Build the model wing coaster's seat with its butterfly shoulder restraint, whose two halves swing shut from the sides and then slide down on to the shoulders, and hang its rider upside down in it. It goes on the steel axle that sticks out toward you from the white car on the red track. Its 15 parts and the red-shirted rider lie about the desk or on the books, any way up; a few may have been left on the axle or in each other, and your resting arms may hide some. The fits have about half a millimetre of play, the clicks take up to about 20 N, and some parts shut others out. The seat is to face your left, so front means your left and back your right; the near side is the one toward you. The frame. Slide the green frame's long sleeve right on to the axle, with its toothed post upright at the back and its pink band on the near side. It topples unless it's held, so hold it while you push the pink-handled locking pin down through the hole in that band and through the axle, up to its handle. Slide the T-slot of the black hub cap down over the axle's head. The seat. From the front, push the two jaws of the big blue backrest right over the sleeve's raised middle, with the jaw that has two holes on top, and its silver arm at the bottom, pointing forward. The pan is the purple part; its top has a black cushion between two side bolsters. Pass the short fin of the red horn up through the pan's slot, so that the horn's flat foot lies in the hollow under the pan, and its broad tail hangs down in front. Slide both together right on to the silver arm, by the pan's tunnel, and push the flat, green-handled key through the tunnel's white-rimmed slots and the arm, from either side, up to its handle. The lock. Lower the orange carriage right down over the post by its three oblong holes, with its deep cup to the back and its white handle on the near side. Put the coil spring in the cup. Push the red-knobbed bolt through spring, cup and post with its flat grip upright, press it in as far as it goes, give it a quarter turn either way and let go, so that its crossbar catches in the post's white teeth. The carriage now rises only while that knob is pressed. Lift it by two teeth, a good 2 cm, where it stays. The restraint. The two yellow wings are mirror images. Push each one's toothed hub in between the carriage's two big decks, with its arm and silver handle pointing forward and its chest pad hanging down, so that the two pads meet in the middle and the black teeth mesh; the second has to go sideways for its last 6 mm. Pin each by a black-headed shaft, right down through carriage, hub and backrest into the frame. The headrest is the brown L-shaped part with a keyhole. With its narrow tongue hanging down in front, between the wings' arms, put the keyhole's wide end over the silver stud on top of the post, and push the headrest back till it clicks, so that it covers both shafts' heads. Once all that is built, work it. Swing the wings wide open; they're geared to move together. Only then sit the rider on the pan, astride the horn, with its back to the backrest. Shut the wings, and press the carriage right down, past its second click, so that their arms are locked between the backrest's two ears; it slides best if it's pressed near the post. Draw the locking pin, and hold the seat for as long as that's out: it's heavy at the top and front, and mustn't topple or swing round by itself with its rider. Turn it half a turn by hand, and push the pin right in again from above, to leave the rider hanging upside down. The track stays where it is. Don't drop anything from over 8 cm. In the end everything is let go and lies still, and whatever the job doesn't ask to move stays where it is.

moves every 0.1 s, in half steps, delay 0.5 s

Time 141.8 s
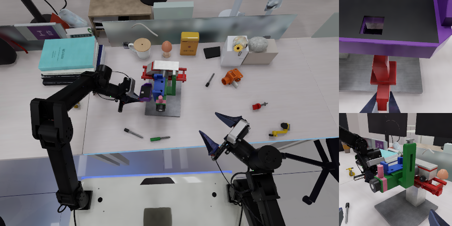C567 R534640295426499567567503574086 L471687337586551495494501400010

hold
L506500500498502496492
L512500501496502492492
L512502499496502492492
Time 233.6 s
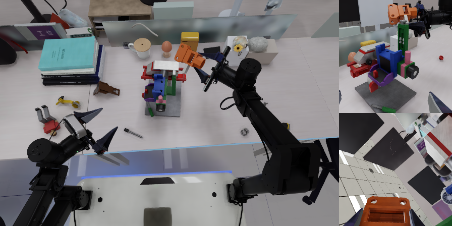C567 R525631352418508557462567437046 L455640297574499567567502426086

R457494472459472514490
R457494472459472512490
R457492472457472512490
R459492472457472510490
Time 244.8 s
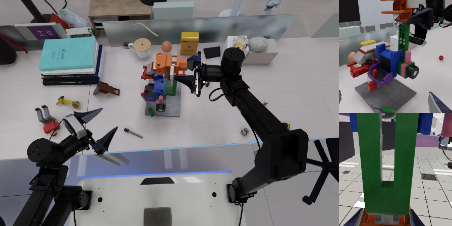C567 R505629336400505507493501400046 L455640297574499567567502426086

R502490492506496500490
R500494494
R500494496
R500496498
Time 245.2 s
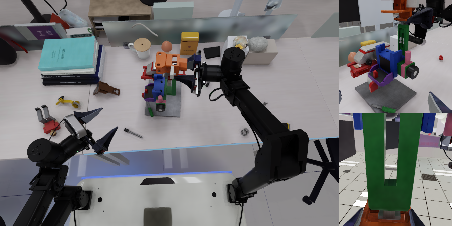C567 R505628336400504507493503400046 L455640297574499567567502426086

hold
hold
hold
hold
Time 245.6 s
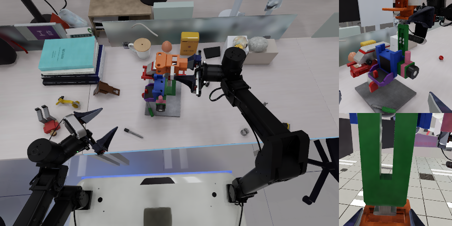C567 R505627335400504505495503400046 L455640297574499567567502426086

hold
R500500502498500500490
R500500504496502500490
R500506504
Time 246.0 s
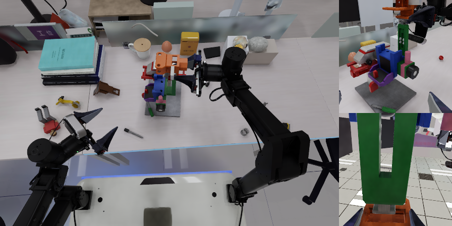C567 R505627335400504505495504400046 L455640297574499567567502426086

R500512504
R500514504
R500516504
R500518504
R502520506
R502520506
R500520506
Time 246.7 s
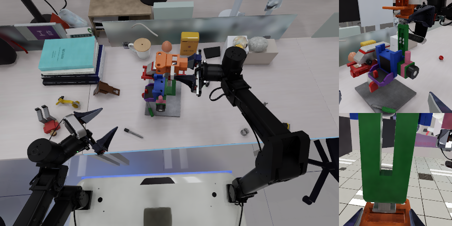C567 R505627335400504505495505400046 L455640297574499567567502426086

R500520506
R500522506
R500522504
R500520504
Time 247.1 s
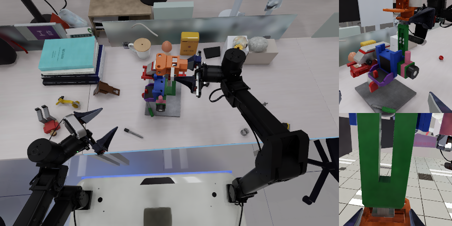C567 R505628335400504505495505400046 L455640297574499567567502426086

R502522506
R502524506
R500526506
R500528504
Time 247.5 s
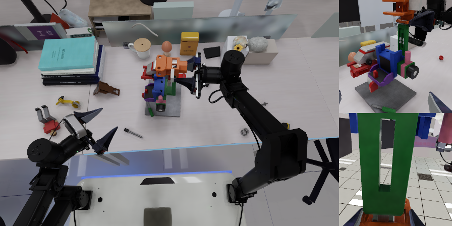C567 R505630335400504505495505400046 L455640297574499567567502426086

R500530504
R500528502
R500526502
R500524502
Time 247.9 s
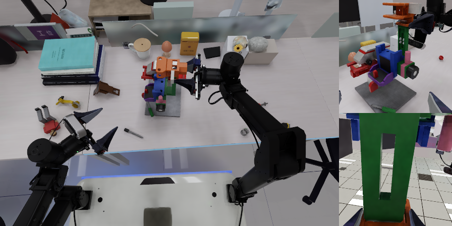C567 R505632335400504506494506400046 L455640297574499567567502426086

R500524502
R500526502
R502526502
R502526502
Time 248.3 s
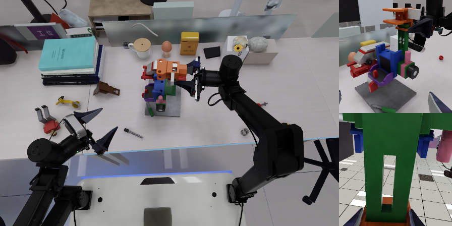C567 R506636336400504506494505400046 L455640297574499567567502426086

R500526500
R500530500
R500534502
R498538502494500500490
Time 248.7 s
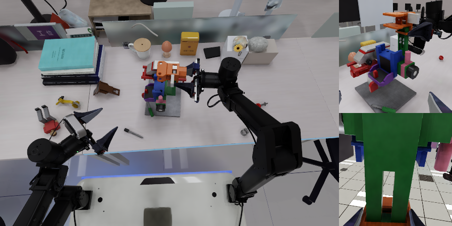C567 R506639336400504506494505400046 L455640297574499567567502426086

R498544502494500498490
R500500500500500500490
R500500500
R500508502
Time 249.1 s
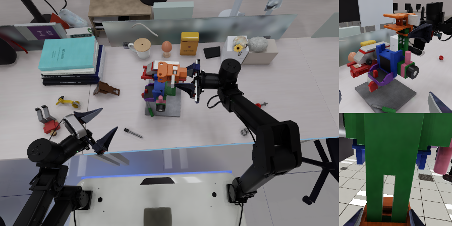C567 R506639336400503506494506400046 L455640297574499567567502426086

R500508502
R496504502496502498490
R494502502492502496490
R496504502492502498490
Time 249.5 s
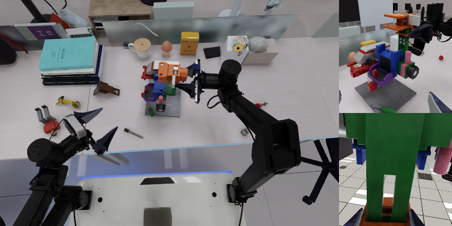C567 R506639336400502506494506400046 L455640297574499567567502426086

R498504500
R500506502
R500512502
R500514502
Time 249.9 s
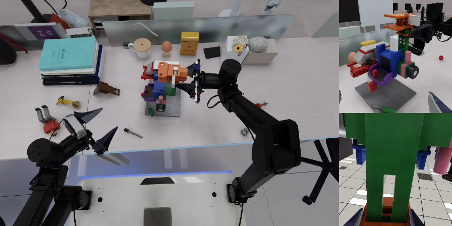C567 R506639336400503506494505400046 L455640297574499567567502426086

R500516502
R500522502
R500526502
R500532502
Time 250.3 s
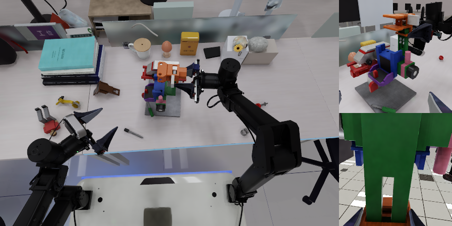C567 R506639336400504506494504400046 L455640297574499567567502426086

R498536502
R498538502
R498544502
R498548500494500496490
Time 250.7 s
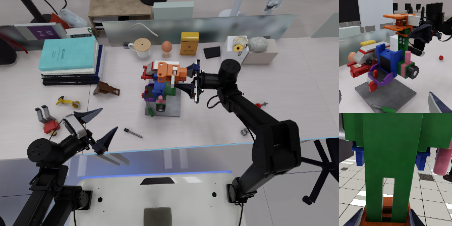C567 R506640336400503506494505400046 L455640297574499567567502426086

R496552500494500496490
R500500500500500500490
R500500500
R500508500
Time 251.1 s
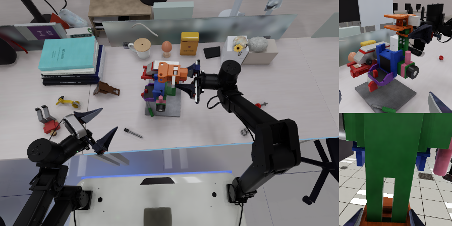C567 R506640336400502506494506400046 L455640297574499567567502426086

R500508502
R498506500494500500490
R498504500492500500490
R498510500490502499490
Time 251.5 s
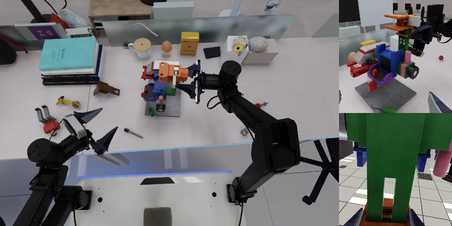C567 R506640336400502506494506400046 L455640297574499567567502426086

R498514500492502500490
R500514500494502500490
R500512500
R500514500
R498516500
R498520500
R498524500
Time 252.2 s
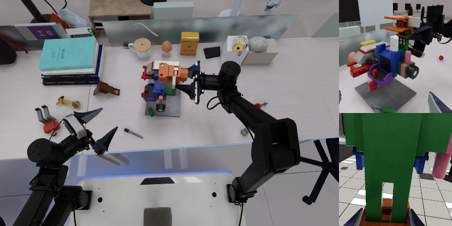C567 R506641335400502506494504400046 L455640297574499567567502426086

R498528500494498500490
R498534500492498500490
R498532500492500498490
R498536500490500497490
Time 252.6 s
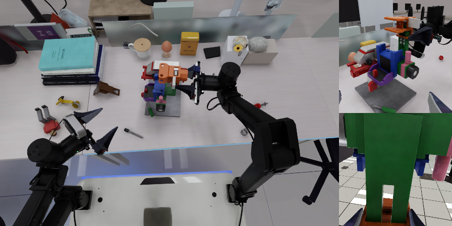C567 R506642336400502507493506400046 L455640297574499567567502426086

R498544500490500497490
R498544500490500497490
R498548500490500497490
R500500500500500500490
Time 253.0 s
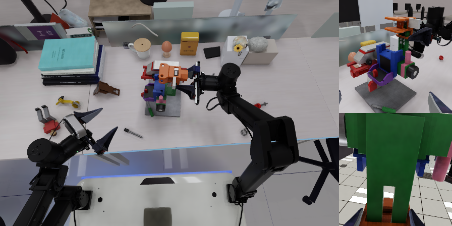C567 R506642336400501506494506400046 L455640297574499567567502426086

R500500500
R500508500
R500508500
R500508500492500498490
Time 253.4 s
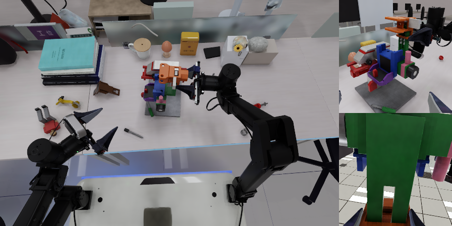C567 R507642336400500506494507400047 L455640297574499567567502426086

R500506500486500495490
R500506500488500497490
R500504500
R500504500
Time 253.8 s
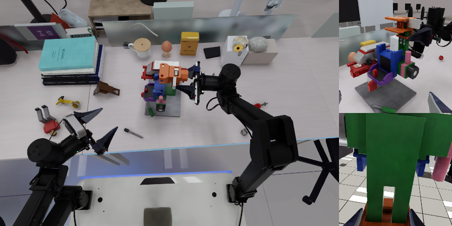C567 R506642336400500506494507400047 L455640297574499567567502426086

R500508500
R500512502
R500514500
R500518500
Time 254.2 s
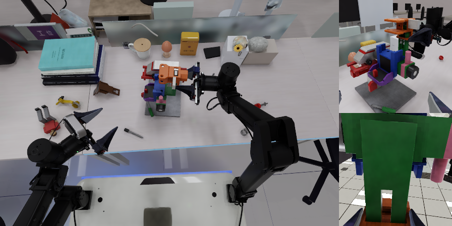C567 R506643335400502505495503400047 L455640297574499567567502426086

R500520500
R498522500
R500522502
R500522502
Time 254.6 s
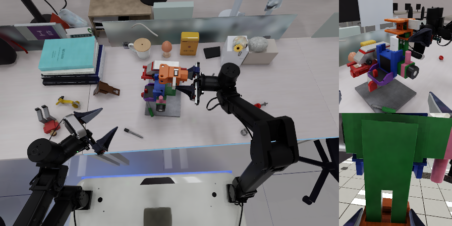C567 R506643335400502506494503400047 L455640297574499567567502426086

R500520500
R500520500
R498522502500502500490
R498518502
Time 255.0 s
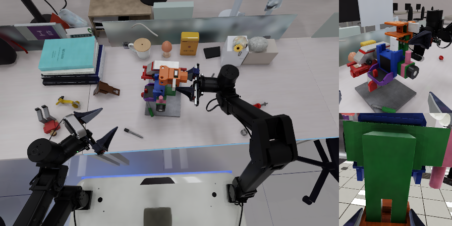C567 R506646335400502506494503400047 L455640297574499567567502426086

R500518502
R500520500
R500522500
R500522502
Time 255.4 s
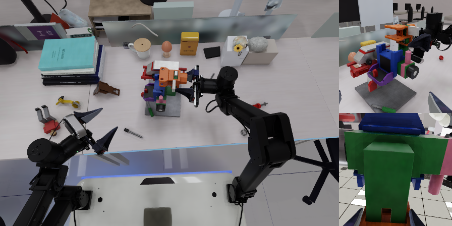C567 R506648335400502506494504400047 L455640297574499567567502426086

R498522502
R498524500
R500520500
R500520502
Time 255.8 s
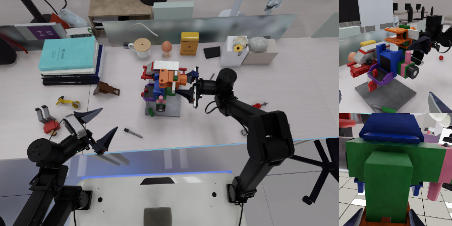C567 R506651336400502506494504400047 L455640297574499567567502426086

R500522502
R500524500
R500520500
R498518502
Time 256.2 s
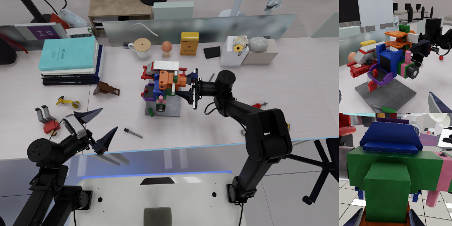C567 R506653335400502506494504400047 L455640297574499567567502426086

R498522502
R500518500
R500516500
R500516500
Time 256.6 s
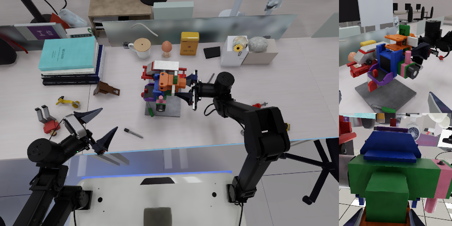C567 R506655336400502506494504400047 L455640297574499567567502426086

R500518500
R500516500
R500512502
R500512502
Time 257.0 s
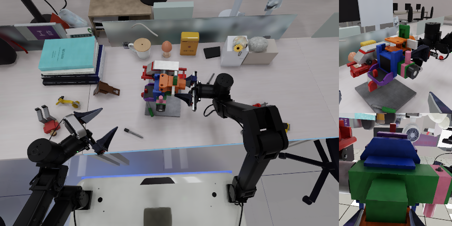C567 R506657336400502506494504400047 L455640297574499567567502426086

R500512502
R500510500
R500510500
R500510500
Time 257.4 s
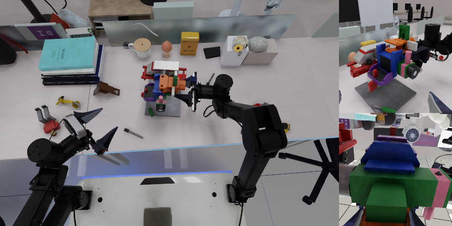C567 R506658336400502506494504400047 L455640297574499567567502426086

R500510500
R500508500
R500508500
R500506500
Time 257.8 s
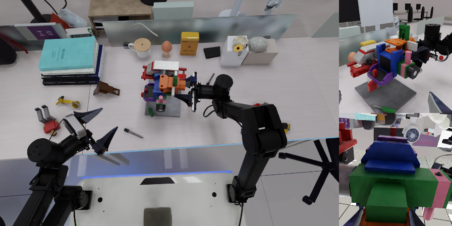C567 R506659336400501506494504400047 L455640297574499567567502426086

R500506500
R500506500
R500506500
R500506500496500498514
R500506500496500498512
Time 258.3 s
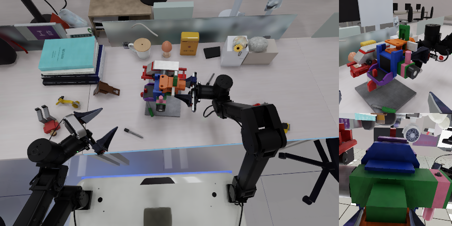C567 R506659336400501506494504400047 L455640297574499567567502426086

R500506500496500500509
R498490502
R498486502506500500500
R500490500
R500492500
R500494502
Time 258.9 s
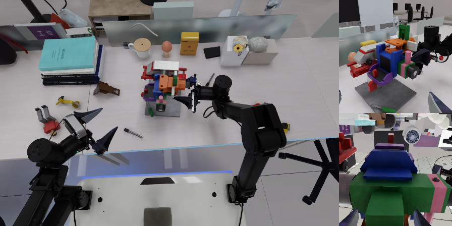C567 R506661335400503506494500400056 L455640297574499567567502426086

R500496502
hold
hold
hold
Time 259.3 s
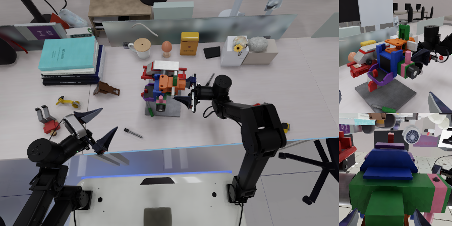C567 R506661335400503506494501400056 L455640297574499567567502426086

R528504499
R554508499498500500500
R570508510494508498500
R569506522492514496500
R548512537490524493489
R532518548488530491489
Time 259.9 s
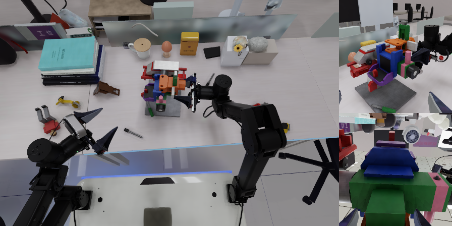C567 R508660336400503506494502400056 L455640297574499567567502426086

R527522555487536485493
R529524552487536483500
R534532546485534481500
R538538542485532479500
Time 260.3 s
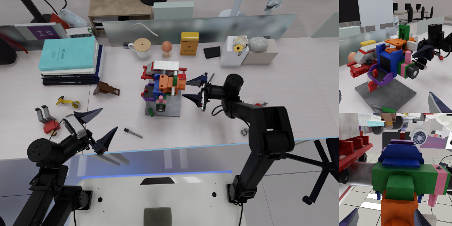C567 R520661340401505516484499401052 L455640297574499567567502426086

R542540532485530475500
R543542526485528473500
R545542516483526471500
R548544510484524469500
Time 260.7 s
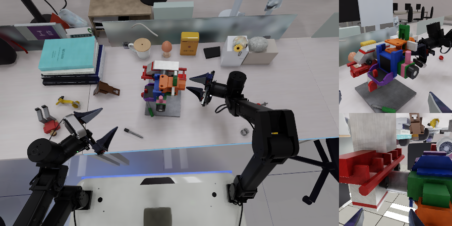C567 R524665350408517537462494408046 L455640297574499567567502426086

R550544503482520469500
R552546497482518467500
R553544487480516467500
R553542481480514467500
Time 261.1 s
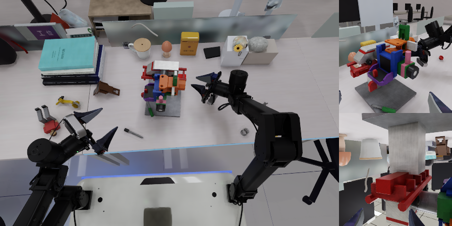C567 R532673355421536550444495417046 L455640297574499567567502426086

R555538473478512465500
R556538467478510465500
R556534459476508465500
R554532455476506465500
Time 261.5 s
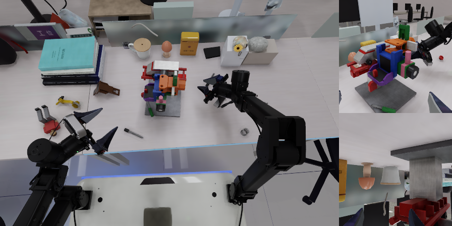C567 R542680355438556554434500425046 L455640297574499567567502426086

R555528449474502467500
R555526445474500467500
R555520439472500466500
R553516437472498466500
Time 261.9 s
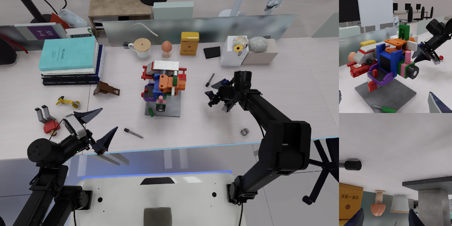C567 R552686350457575550430506429046 L455640297574499567567502426086

R554510433470496468500
R554508429470494468500
R552502427468492468500
R550498424467492470500
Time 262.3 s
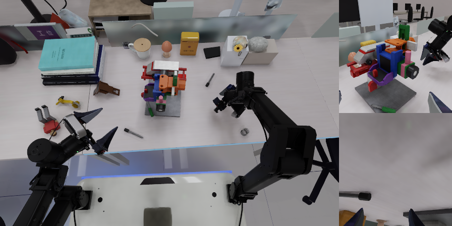C567 R562690341475589538431511429046 L455640297574499567567502426086

R533500448477494481500
R531496446477494481500
R537490440473490479500
R531492450477492483500
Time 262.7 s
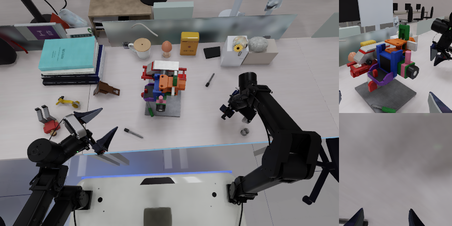C567 R572690330493597522436513424046 L455640297574499567567502426086

R529492451479494485500
R527490451479494485500
R527486451479494485500
R520490459481494489500
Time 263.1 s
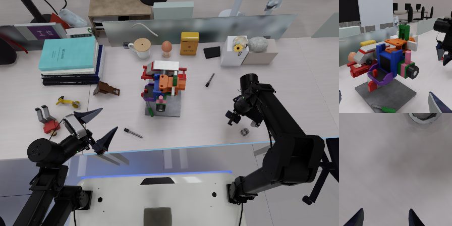C567 R579688320507599508442510419046 L455640297574499567567502426086

R518492465482496491500
R516494471486496491500
R515494473486496491500
R513494475488496493500
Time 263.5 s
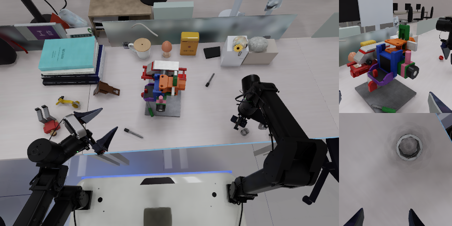C567 R583686314514599500446508416046 L455640297574499567567502426086

R513494475488498493500
R511494475488498493500
R511494475488498493500
R509496480490498495500
